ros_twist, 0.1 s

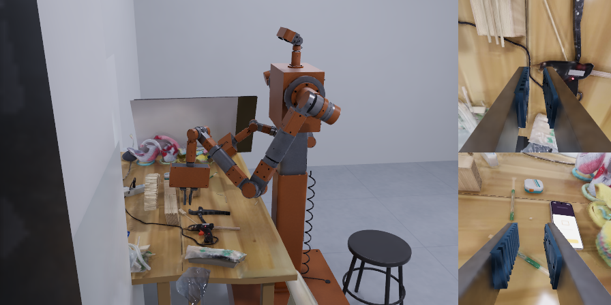R 364 -281 115, 77 -14 -62, -4 -99 17, 23. L 490 239 129, 11 1 -99, -99 -7 -11, 13. Camera 475 1776 901, -10 -93 -34, -99 10 0

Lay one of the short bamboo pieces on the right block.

right_twist: {linear: {x: -0.055, y: 0.217, z: -0.073}, angular: {x: 0.38, y: 0.97, z: -0.69}}
right_gripper: {position: 0.021}
left_twist: {linear: {x: -0.047, y: 0.086, z: -0.003}, angular: {x: 0.02, y: 0.01, z: 0.02}}
left_gripper: {position: 0.012}
